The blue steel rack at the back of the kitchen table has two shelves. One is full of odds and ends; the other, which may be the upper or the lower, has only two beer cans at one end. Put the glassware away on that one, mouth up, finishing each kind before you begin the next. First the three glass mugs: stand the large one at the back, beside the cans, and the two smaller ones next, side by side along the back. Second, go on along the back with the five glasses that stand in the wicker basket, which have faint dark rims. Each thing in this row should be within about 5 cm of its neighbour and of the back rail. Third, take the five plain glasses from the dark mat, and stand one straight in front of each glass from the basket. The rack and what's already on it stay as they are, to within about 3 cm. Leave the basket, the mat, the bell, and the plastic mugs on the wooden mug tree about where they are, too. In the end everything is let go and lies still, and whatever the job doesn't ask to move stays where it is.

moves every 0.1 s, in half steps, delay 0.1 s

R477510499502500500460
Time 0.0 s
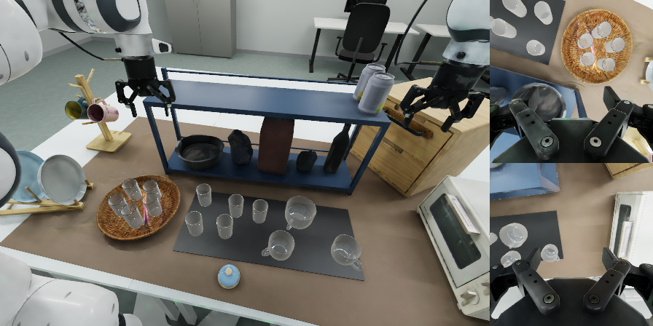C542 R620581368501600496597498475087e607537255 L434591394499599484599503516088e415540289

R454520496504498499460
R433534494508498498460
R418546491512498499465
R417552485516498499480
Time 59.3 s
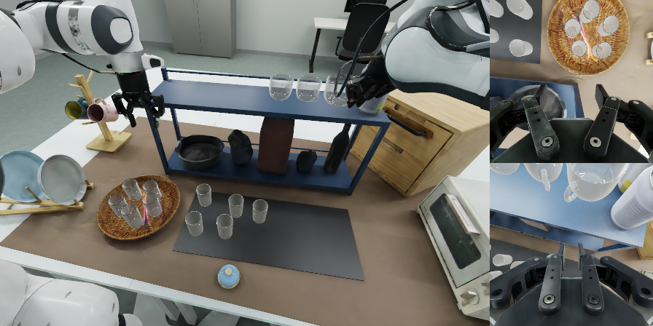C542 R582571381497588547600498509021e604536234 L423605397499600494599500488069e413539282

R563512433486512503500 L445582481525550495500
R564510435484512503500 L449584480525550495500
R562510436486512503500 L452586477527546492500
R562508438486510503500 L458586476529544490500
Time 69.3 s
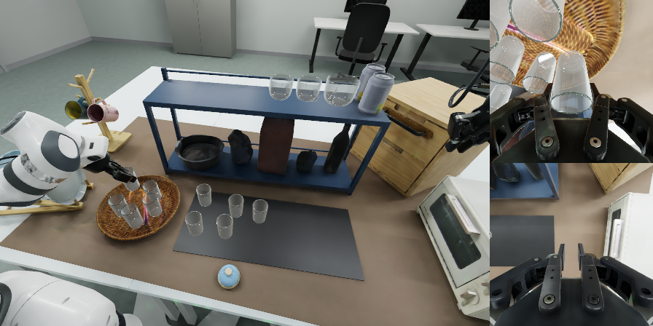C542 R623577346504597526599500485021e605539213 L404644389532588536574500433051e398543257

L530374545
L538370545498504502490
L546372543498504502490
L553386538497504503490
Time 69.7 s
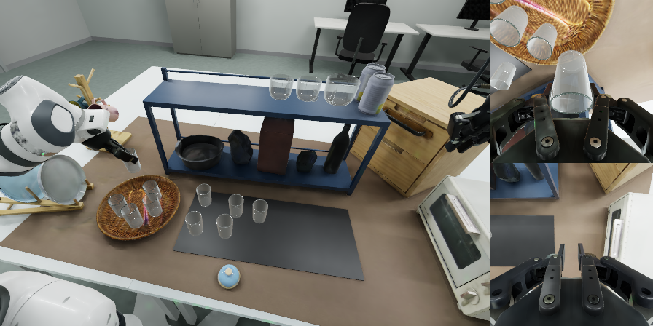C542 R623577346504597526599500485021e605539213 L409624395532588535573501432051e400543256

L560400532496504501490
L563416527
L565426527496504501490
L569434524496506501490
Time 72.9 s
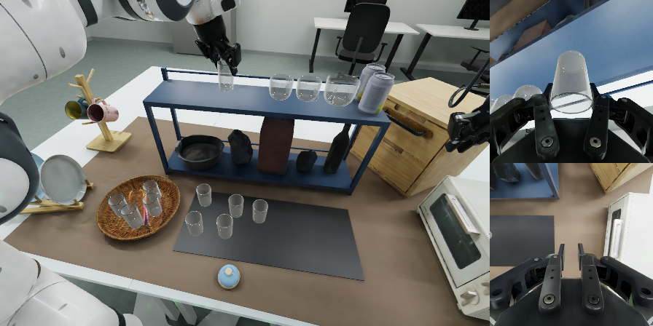C542 R623577346504597526599500485021e605539213 L494564423525589538582501443051e423542296

L609520587505488495490
L586518569505492495490
L584524566505494495490
L577526561505494495490
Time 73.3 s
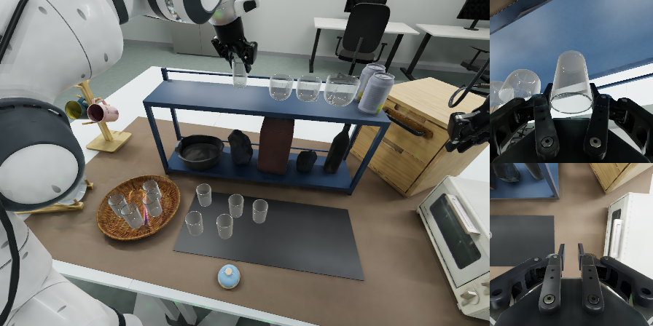C542 R623577346504597526599500485021e605539213 L503566430523588541586501449051e429545305

L569524553505496495490
L567530547505498495490
L564532542505498495490
L557530539505500497490
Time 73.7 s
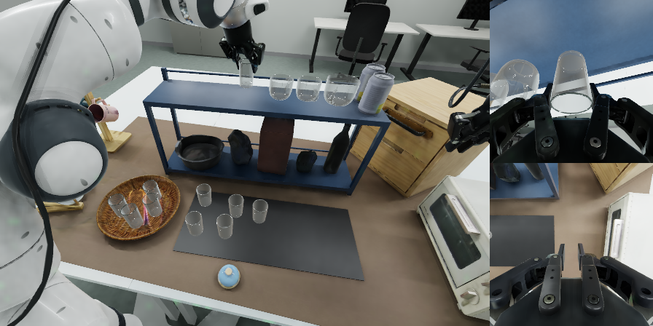C542 R623577346504597526599500485021e605539213 L508568435522588542588500453051e432548310

L552532534
L549532530505502497490
L545532527505502497490
L542532524505504497490
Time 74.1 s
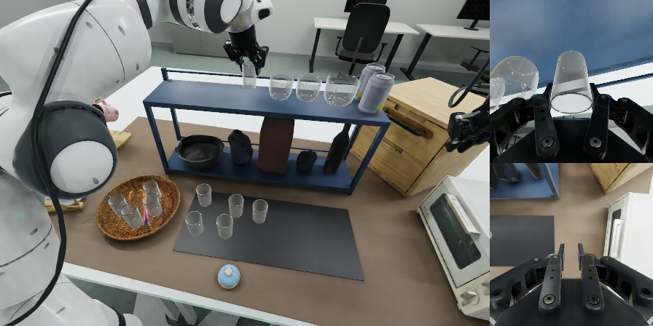C542 R623577346504597526599500485021e605539213 L510570437521588543589501455051e434549312

L541534520503504497490
L539534518503504497490
L536534517503504497490
L536530515505504497490
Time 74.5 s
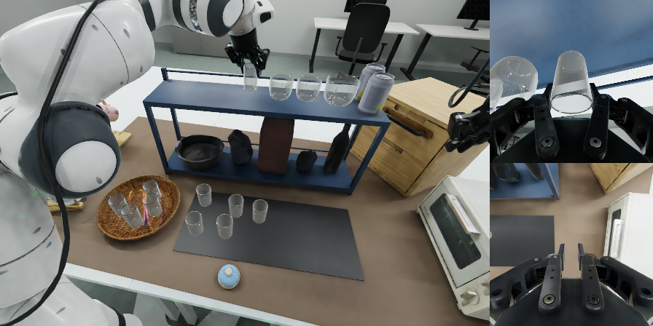C542 R623577346504597526599500485021e605539213 L511572438521588543589501455051e435550312

L534526515505506497490
L534524513505506497490
L533524511503506497490
L531526510503506497490
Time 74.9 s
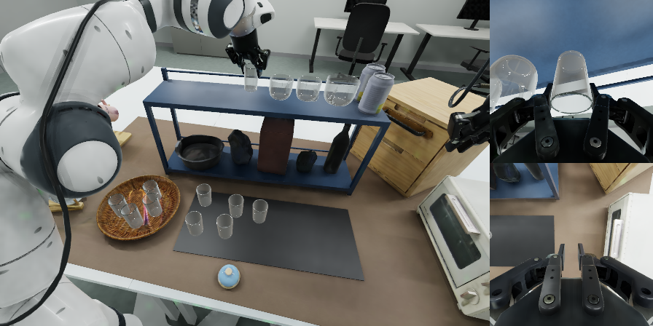C542 R623577346504597526599500485021e605539213 L511572438521588543589500455051e435550313

L528524508503504497490
L520516506
L509506504
hold
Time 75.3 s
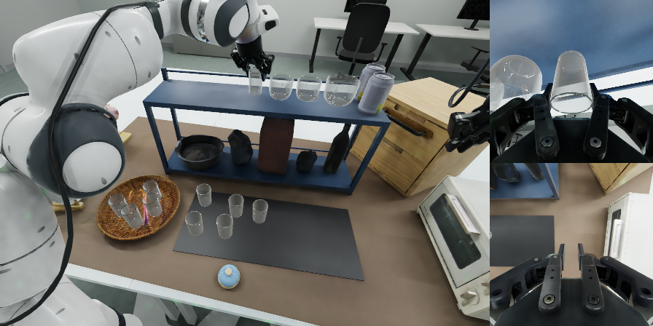C542 R623577346504597526599500485021e605539213 L515576440523587544588500453051e436551313

L496496499
L496496499
L497496497
L499496496
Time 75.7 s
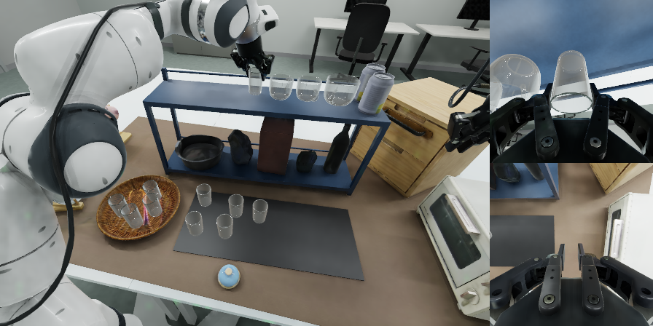C542 R623577346504597526599500485021e605539213 L515576440523587545589501454051e436551313

L501496496
L501496496
L501496496
L499498496
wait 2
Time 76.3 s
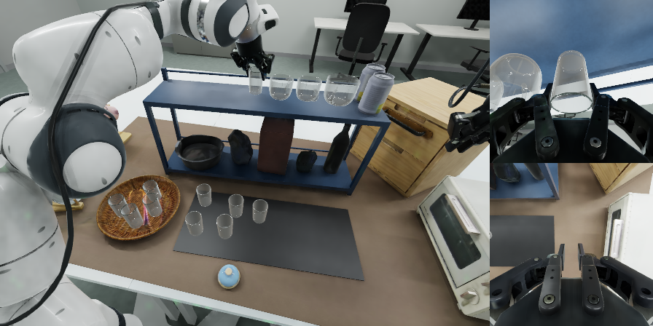C542 R623577346504597526599500485021e605539213 L515575440523586545589500454051e436551313

hold
hold
L498502498498502500514
L498502498498502500511
L498502498498500500511
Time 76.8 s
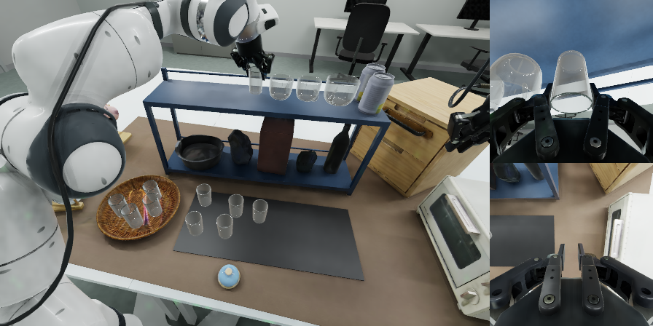C542 R623577346504597526599500485021e605539213 L515575440524586544588500453054e436551313

L498502498500500502508
hold
L498504498
L498504498
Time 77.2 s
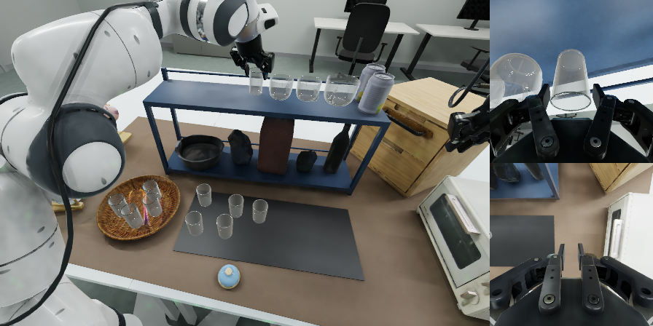C542 R623577346504597526599500485021e605539213 L515575439524586544588500453062e436550313

L498504498
hold
hold
hold
L494484493
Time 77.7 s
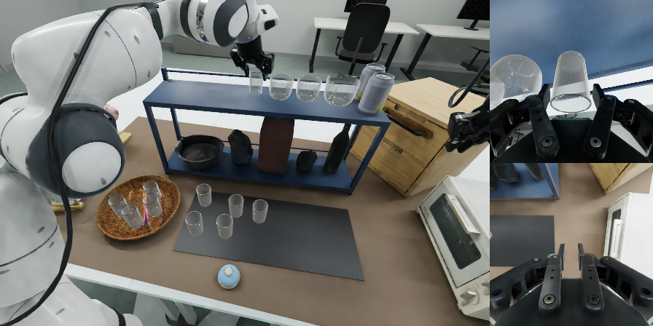C542 R623577346504597526599500485021e605539213 L515575439524587544588500453062e435550313

L491470486
L485456477498500502500
L481446469497502503500
L470450457493512504500
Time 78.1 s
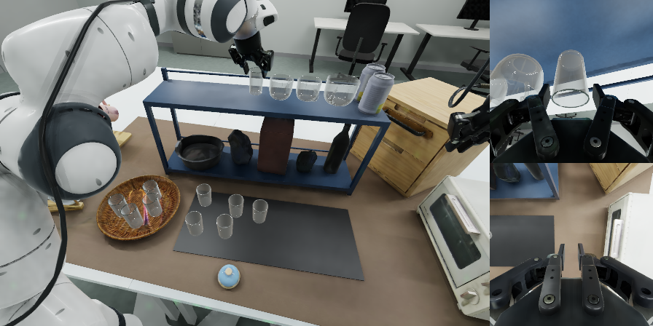C542 R623577346504597526599500485021e605539213 L513571436523587544588500453062e434549311

L462458449491520506500
L450474439485530507500
L443490434483538508500
L438504429483544508500
